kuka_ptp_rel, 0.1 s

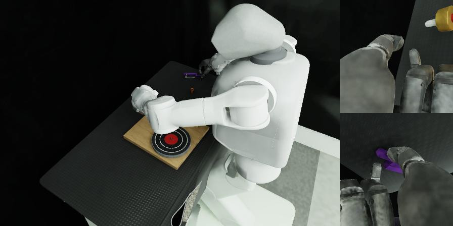R joints 91 -60 -51 69 -48 -31 -20, 452 -507 19, 25 11 -96, -51 86 -4, 22, tips -41 -81 195, -38 -109 194, -21 -77 97, -3 -80 91, 17 -87 79. L joints 83 -21 -14 60 36 -25 -23, 583 13 144, 43 -87 -24, -10 22 -97, 18, tips -42 87 193, -41 112 193, -20 80 101, 0 82 92, 19 85 84. Camera -75 837 1086, 35 -61 -71, -86 -51 1

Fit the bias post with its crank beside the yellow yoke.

R: PTP_REL {A1 -0.64, A2 0.45, A3 0.22, A4 -0.58, A5 0.36, A6 -0.14, A7 0.22}
R: GRIP(22.7)
L: GRIP(20.0)
